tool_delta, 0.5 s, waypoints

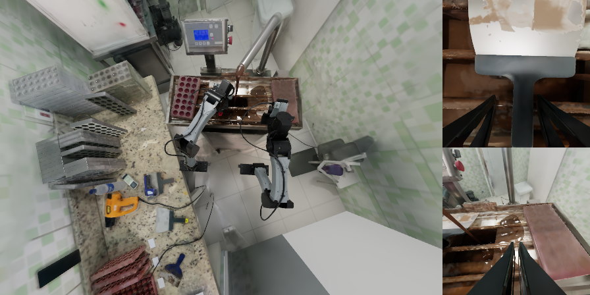R 236 611 276, 9 44 89, 99 0 -10, 9. L -34 737 361, -1 92 39, 100 1 -2, 63. Camera 957, -3 99 12, 100 3 0

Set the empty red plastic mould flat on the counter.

R497513509485479479529 L556487467512515520501
